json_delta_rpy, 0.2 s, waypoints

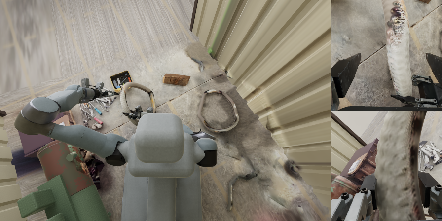R 321 300 330, 30 92 -26, 69 -39 -61, 42. L 415 365 442, 33 -46 -83, -6 -88 46, 83. Camera -47 -21 1514, 31 1 -95, 2 -100 0

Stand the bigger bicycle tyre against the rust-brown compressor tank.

{"right": {"position": {"x": 2.0, "y": 0.2, "z": 4.1}, "rotation": {"roll": 0.3, "pitch": -0.4, "yaw": -0.3}, "grip": 0.00}, "left": {"position": {"x": -0.4, "y": -0.1, "z": -0.2}, "rotation": {"roll": 0.6, "pitch": 0.2, "yaw": -0.1}}}
